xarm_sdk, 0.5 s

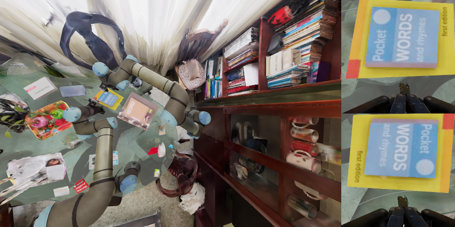R 686 56 43, -7 16 -98, 92 39 0, 0. L 611 234 44, 7 -16 -98, -92 -39 0, 0. Camera 367 -52 996, -17 -16 -97, -59 -77 23
right.set_servo_cartesian([686.2, 56.4, 43.5, 179.8, -10.1, 113.0])
right.set_gripper_position(0)
left.set_servo_cartesian([611.0, 234.0, 44.5, 179.9, -10.3, -67.0])
left.set_gripper_position(0)

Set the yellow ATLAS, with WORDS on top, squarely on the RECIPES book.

right.set_servo_cartesian([685.5, 56.5, 23.8, 179.9, -10.1, 113.0])
right.set_gripper_position(3)
left.set_servo_cartesian([611.3, 234.1, 26.1, 179.8, -10.1, -66.9])
left.set_gripper_position(3)
